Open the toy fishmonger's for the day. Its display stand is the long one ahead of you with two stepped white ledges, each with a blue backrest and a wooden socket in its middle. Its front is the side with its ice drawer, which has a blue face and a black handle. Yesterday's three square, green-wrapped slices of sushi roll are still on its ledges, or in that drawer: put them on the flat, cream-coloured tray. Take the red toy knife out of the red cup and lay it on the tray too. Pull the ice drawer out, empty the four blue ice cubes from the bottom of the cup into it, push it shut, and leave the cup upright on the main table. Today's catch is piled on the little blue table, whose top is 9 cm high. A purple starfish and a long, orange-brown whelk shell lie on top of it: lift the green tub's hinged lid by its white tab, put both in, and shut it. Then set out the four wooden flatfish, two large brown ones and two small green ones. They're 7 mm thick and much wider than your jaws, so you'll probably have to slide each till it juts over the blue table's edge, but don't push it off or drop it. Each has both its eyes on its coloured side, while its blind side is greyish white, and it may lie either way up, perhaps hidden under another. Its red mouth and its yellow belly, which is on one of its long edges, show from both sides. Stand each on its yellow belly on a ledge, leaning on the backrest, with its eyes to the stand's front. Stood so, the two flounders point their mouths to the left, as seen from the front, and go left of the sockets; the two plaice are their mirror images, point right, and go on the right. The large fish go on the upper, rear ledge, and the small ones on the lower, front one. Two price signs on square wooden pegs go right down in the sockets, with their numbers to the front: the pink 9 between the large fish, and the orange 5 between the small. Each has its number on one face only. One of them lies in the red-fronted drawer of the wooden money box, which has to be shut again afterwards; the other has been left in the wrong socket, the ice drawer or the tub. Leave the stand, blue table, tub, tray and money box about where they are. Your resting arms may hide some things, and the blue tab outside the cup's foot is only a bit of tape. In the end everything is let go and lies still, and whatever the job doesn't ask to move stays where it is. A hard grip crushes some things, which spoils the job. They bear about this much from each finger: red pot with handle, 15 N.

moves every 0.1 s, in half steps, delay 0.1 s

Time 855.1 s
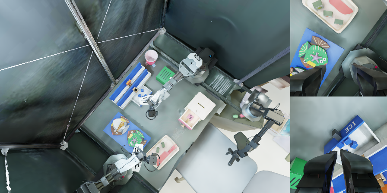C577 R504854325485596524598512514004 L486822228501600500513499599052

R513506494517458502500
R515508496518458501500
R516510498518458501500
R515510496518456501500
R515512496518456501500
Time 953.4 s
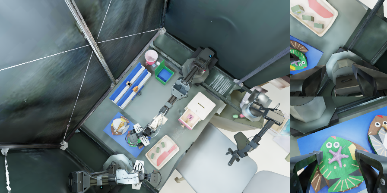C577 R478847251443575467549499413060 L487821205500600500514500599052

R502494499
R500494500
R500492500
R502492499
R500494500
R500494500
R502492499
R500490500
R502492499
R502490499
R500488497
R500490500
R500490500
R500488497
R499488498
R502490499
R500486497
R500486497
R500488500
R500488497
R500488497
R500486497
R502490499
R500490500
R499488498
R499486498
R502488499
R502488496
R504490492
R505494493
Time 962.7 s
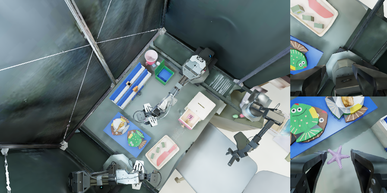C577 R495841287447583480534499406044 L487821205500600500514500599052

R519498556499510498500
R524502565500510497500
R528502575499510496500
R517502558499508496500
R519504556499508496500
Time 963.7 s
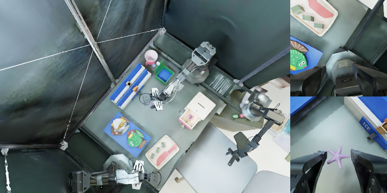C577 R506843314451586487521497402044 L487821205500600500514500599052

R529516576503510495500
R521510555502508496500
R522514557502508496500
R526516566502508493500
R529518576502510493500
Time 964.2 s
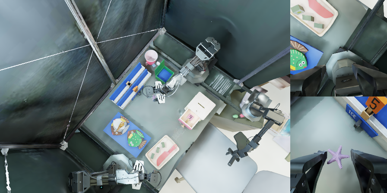C577 R512845327454588491515498401044 L487821205500600500514500599052

R522516557502508496500
R523518555503506495500
R528522562502506493500
R531522575502510493500
R520520558501510494500
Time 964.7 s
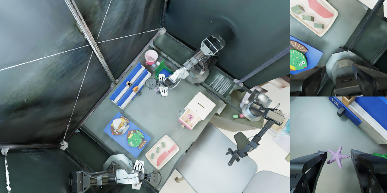C577 R519847342457590495509498400044 L487821205500600500514500599052

R523522555502508493500
R528524562502508493500
R533526574503510490500
R522524557502508493500
R525526557502508493500
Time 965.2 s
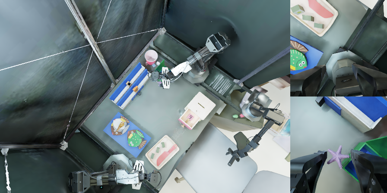C577 R524850355460592498502499400044 L487821205500600500514500599052

R531530562501508492500
R534532572503510490500
R525526554502510493500
R524534550501508492500
R526544553501506492500
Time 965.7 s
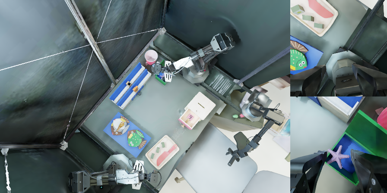C577 R530853368463593501496500400044 L487821205500600500514500599052

R525544554501508492500
R517558535501506492500
R510568515502504493500
R507558505502500493500
R505548503502500493500
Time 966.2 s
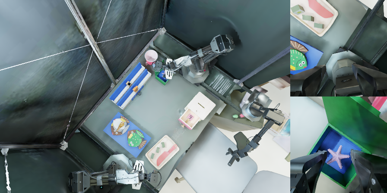C577 R533862376465594503492500400044 L487821205500600500514500599052

R507548502501500494500
R508550501
R508546501
R508536501
R499512498500500500500
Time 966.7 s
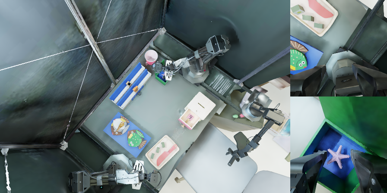C577 R533870376466594503492501400044 L487821205500600500514500599052

R488490494499498506500
R488490494
R493498495
R496502495
R496504495
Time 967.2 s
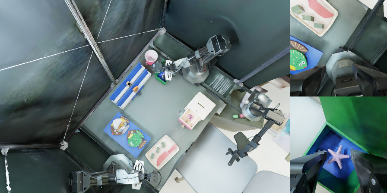C577 R532869376463593503492500400044 L487821205500600500514500599052

R496506495
R496506495
R496506495
R498506497
R498506497
R496506495
R498506497
R498506497
R496504495
R498506497
R498506497
R498506497
R496506495
R498506497
R498506497
R496506495
R496506495
R498506497
R498506497
R496504495
R498506497
R496504495499500498514
R498506497499500498509
R498506497
R496504498
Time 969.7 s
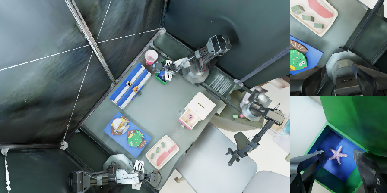C577 R532869376462593503492500400053 L487821205500600500514500599052

R499506498
R499506498
R499506498
R499506498
R499506498
R499506498
R499506498
R498506497
R499508498
R499506498
R499506498
R499506498
R499508498
R499508498
R499508498
R499508498
R499508498
R499504498
hold
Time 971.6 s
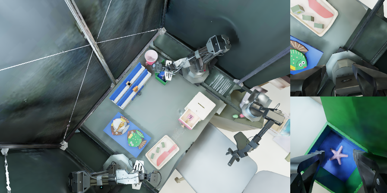C577 R532869375463593502492499400053 L487821205500600500514500599052

hold
hold
hold
R498502497
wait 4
R496462495
R495424494
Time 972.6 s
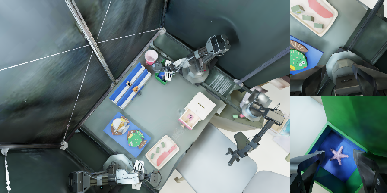C577 R532868375463593502493500400053 L487821205500600500514500599052

R495406484500498503500
R496408475498494504500
R493440449498488504500
R487468431498484504500
R484486418497480505500
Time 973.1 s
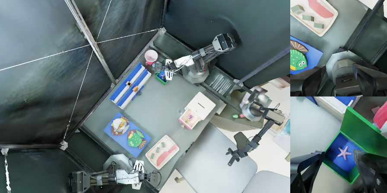C577 R530853369462592500498499400053 L487821205500600500514500599052

R488492446498486504500
R484490447497488505500
R479486440497486505500
R477484422496482508500
R483488442497486505500
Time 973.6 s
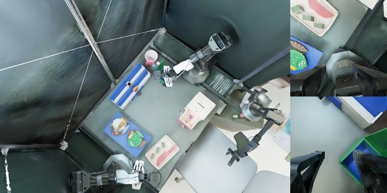C577 R528851356460591494509498400053 L487821205500600500514500599052

R478488443497486505500
R470484437496484508500
R466482425496480508500
R477486445498484507500
R474486447497484505500
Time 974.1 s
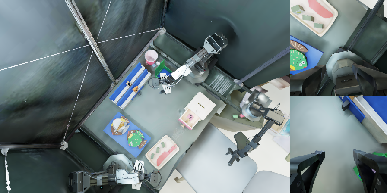C577 R522849340457589486523496403053 L487821205500600500514500599052

R465482439495482507500
R457478427493480508500
R471482447493486508500
R468482449496486508505
R460480443496484508505
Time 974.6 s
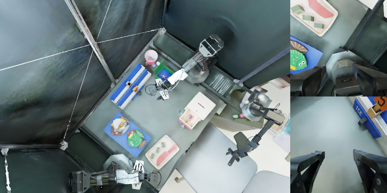C577 R516846328456587478536495407053 L487821205500600500514500599052

R450476433495480509500
R464482452495486507500
R458478457493486508500
R448476454493484508500
R435472450492482509500
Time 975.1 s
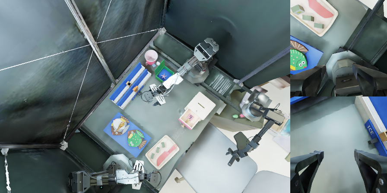C577 R507844316456585471549495413057 L487821205500600500514500599052

R450476468493490508500
R446474471493492508500
R439470464493486508500
R430470456495482509500
R450476476494492505500
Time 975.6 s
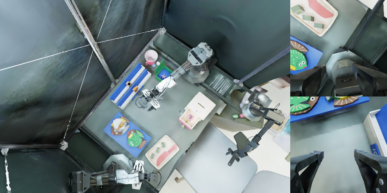C577 R496841306456582462561496421057 L487821205500600500514500599052

R449474477494492505500
R436468471493486508500
R426464467495484509500
R444470481494492505500
R444468481492490506500
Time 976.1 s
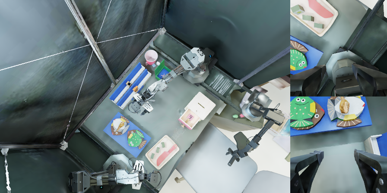C577 R484839298458579456570497429057 L487821205500600500514500599052

R433464476492486509500
R422462475493484511500
R440464486493492508500
R449464490494492505500
R449462490493490508500
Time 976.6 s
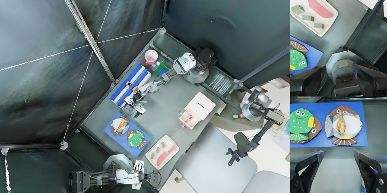C577 R472836292460577450578499437057 L487821205500600500514500599052

R450464491493490508500
R453462496492494506500
R462464497494496505500
R467464500494496505500
R476466501497498505500
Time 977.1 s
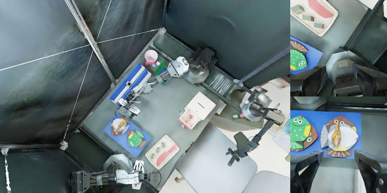C577 R464835289463575445582500443057 L487821205500600500514500599052

R484474505
R489480509
R490484510497502502500
R491488512
R493486513498502501500
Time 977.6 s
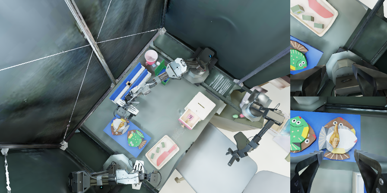C577 R462836288463575445583500445057 L487821205500600500514500599052

R493480511
R493480511
R491474512
R490470510495504504500
R490468510497504505500
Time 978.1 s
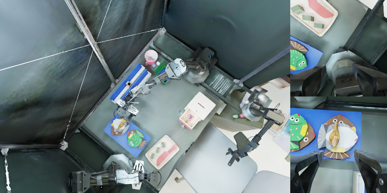C577 R462838289464576446583500445057 L487821205500600500514500599052

R492468509497502505500
R493468508495502504500
R493468511495502504500
R493468511495504504500
R495472509
R493468511495502504500
R493468511495502504500
R491468512495504504500
R493470511495502504500
R493470511
R493470511497504505500
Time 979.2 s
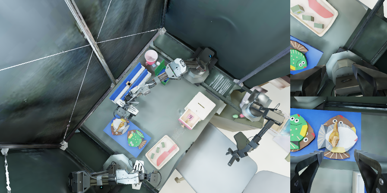C577 R462838289464576445583500445057 L487821205500600500514500599052

R495472509
R493470511
R497472510
R497474510
R499472508
R497472510
R497472510
R499470508
R497470510
R494464489497502502500
R491454466
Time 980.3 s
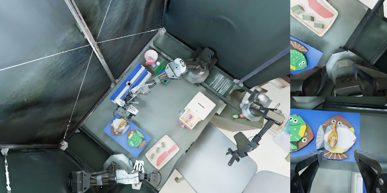C577 R461837289463575446583501445057 L487821205500600500514500599052

R492466451
R495480448
R493492459
R491494472495500504500
R488498484495502504500
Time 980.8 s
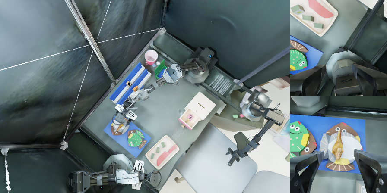C577 R459839280464576446583501445057 L487821205500600500514500599052

R486500488495502504500
R490484490494502505500
R493482488494502505500
R494480489494502505500
R494486487495500504500
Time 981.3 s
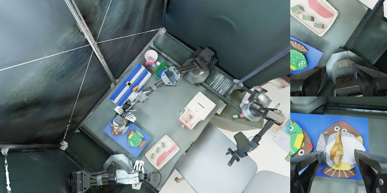C577 R457845278463576446583501444057 L487821205500600500514500599052

R497478490495500504500
R495474497495502504500
R496476501495502504500
R494480502495502504500
R497486505
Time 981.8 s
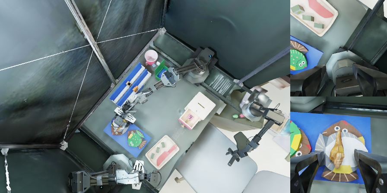C577 R457848277463576446583501444057 L487821205500600500514500599052

R499490506
R499484506
R498478507
R498476504
R498472504
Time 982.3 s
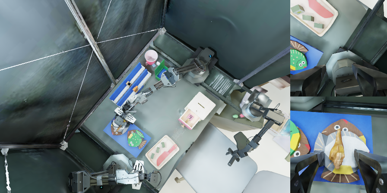C577 R457849277463576446583500444057 L487821205500600500514500599052

R498472504
R498474504
R498474504
R498474504
R498474504
R498476507
R498472504
R497474505
R497472505
R497474505
R498474504
R497472505
R498476504
R498476504
R498472504
R498474504
R498476504
R495476507
R498476504
R498476504
R498476504
R496474508498502501460
R497474505498502501460
R497474505497502502470
R495474504497502502487
R495472504497502502487
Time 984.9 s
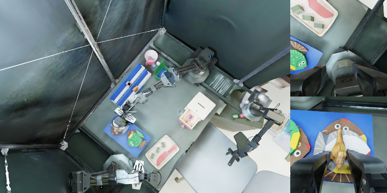C577 R457850277464576446583500444027 L487821205500600500514500599052

R495472504497502502487
R495472504
R495472504
R495472504
R494472505
R495474504
R495472504
R495472504
R495472504
R494472505
R495472504
R495472504
R495472504
R495472504
R495472504
R497474502
R497476502
R497482502
R497490502
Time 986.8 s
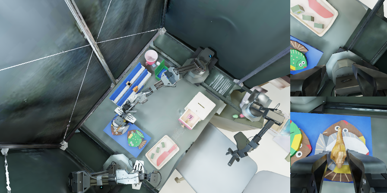C577 R457848277463575446583500444027 L487821205500600500514500599052

R497490502
R497490502
R497488502
R497488502
R497490502
R497492502
R498488501
R499464493
R501444489500498503490
R502418496499498506490
R507408505498500507490
R524428530500502503490
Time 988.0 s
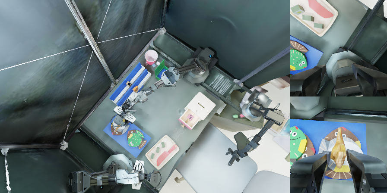C577 R457839277462575445583501444027 L487821205500600500514500599052

R537444550500504500490
R540470557500506497490
R541492565502506496490
R548502567503506495490
R550504567503508495490
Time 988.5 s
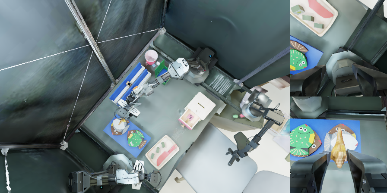C577 R465827288461575446580500441027 L487821205500600500514500599052

R554510565505508493490
R555516566505510493490
R553518568505510493490
R535518544503506495490
R534520547505508493490
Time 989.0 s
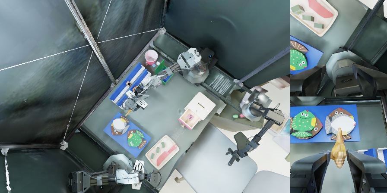C577 R476826301459577450577499436027 L487821205500600500514500599052

R543526555507510492490
R551528564505512491490
R532524546505510493490
R533526548505510493490
R545532554507512489490
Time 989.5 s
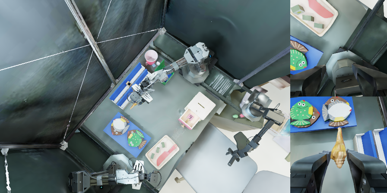C577 R485826312458579455571498430027 L487821205500600500514500599052

R552532563507514489490
R534530547505510491490
R534534547507512489490
R543538555509514488490
R552538563507516487490
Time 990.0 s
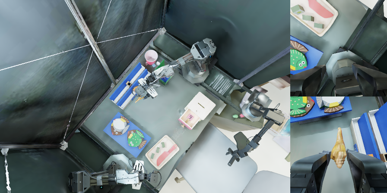C577 R493827321458581459565496424027 L487821205500600500514500599052

R536534548507512489490
R538538549509514488490
R546542555509516485490
R552542566510518484490
R536538548509512488490
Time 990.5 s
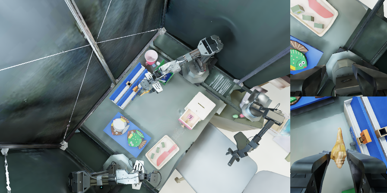C577 R503829334457584467554495416027 L487821205500600500514500599052

R537540547509514485490
R546544555510518484490
R552544566510522484490
R538540549509514485490
R538542549509516485490
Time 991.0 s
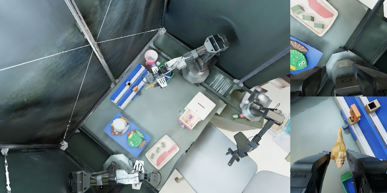C577 R512832345459588476542495409027 L487821205500600500514500599052

R546546555509520483490
R554548565511524481490
R537542547510516484490
R537544547510516484490
R546550555511520481490
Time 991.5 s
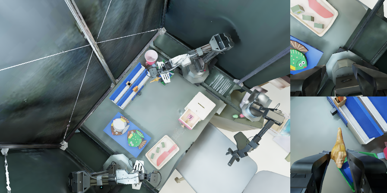C577 R521835356461591485528495404027 L487821205500600500514500599052

R552554566511524479490
R554558565511526479490
R554562565511526479490
R554564562511524479490
R545578551510520480490
